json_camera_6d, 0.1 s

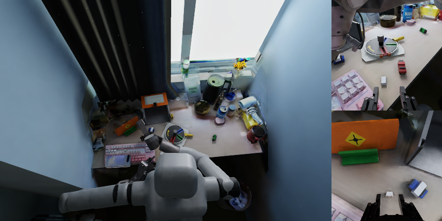R -154 184 1385, -28 -3 96, 86 -45 24, 35. L -67 337 1270, 61 -49 62, 77 54 -33, 42. Camera 1335, -2 -50 -87
{"right": {"position": [-0.154, 0.184, 1.385], "rotation": [-0.428, -0.891, -0.150, 0.859, -0.453, 0.239], "gripper": 0.035}, "left": {"position": [-0.067, 0.337, 1.270], "rotation": [0.176, -0.685, -0.707, 0.772, 0.542, -0.332], "gripper": 0.042}}

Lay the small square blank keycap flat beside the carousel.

{"right": {"position": [-0.154, 0.189, 1.400], "rotation": [-0.436, -0.897, -0.074, 0.867, -0.441, 0.231], "gripper": 0.034}, "left": {"position": [-0.066, 0.337, 1.270], "rotation": [0.176, -0.685, -0.707, 0.772, 0.541, -0.333], "gripper": 0.043}}
